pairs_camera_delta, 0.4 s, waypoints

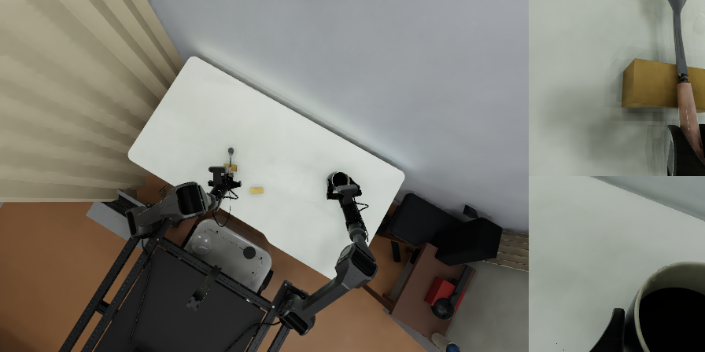R 328 22 1126, -10 -79 60, 99 -11 2, 86. L -155 -2 1162, 21 -48 85, 97 2 -23, 11. Camera 1189, 0 -10 -100

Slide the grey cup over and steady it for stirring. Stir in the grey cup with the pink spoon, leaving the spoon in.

R: position x=+0 y=+0 z=+0 rotation rx=+0.0 ry=+0.0 rz=+0.1 grip=-15 | L: position x=+0 y=+1 z=-3 grip=-11
